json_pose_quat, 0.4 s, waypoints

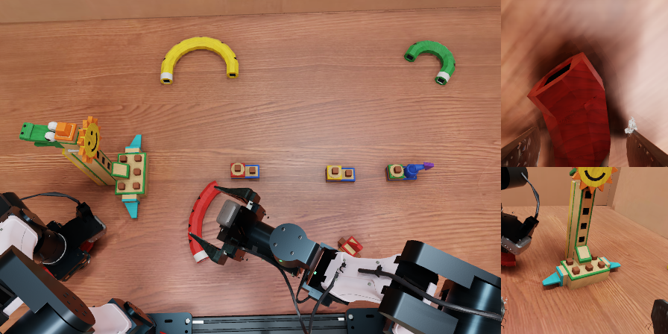R 203 107 160, 49 86 -14, 87 -47 13, 92. L 152 402 16, 0 0 -100, -71 -71 1, 54. Camera 19 24 908, 34 1 -94, -2 -100 -1
{"right": {"position": [0.203, 0.107, 0.160], "rotation": [0.292, -0.625, -0.421, -0.589], "gripper": 0.092}, "left": {"position": [0.152, 0.402, 0.016], "rotation": [0.003, 0.924, -0.381, -0.001], "gripper": 0.054}}

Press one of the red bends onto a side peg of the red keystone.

{"right": {"position": [0.203, 0.107, 0.159]}, "left": {"rotation": [0.002, 0.925, -0.381, -0.001], "gripper": 0.000}}
